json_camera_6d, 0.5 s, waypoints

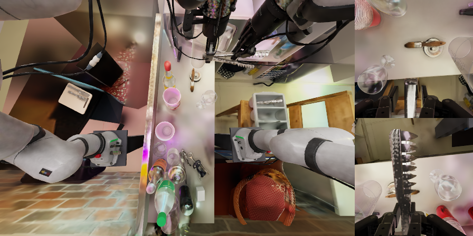R 236 -262 409, -13 12 98, -15 98 -14, 21. L 138 -273 439, 16 17 97, 15 -98 14, 41. Camera 905, 3 -14 -99
{"right": {"position": [0.236, -0.262, 0.409], "rotation": [0.980, 0.166, 0.112, -0.149, 0.978, -0.143], "gripper": 0.021}, "left": {"position": [0.138, -0.273, 0.439], "rotation": [-0.976, -0.120, 0.180, 0.147, -0.979, 0.143], "gripper": 0.041}}

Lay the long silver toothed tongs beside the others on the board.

{"right": {"position": [0.235, -0.263, 0.408], "rotation": [0.980, 0.164, 0.112, -0.148, 0.979, -0.143], "gripper": 0.000}, "left": {"position": [0.138, -0.275, 0.437], "rotation": [-0.976, -0.120, 0.181, 0.146, -0.979, 0.140], "gripper": 0.042}}
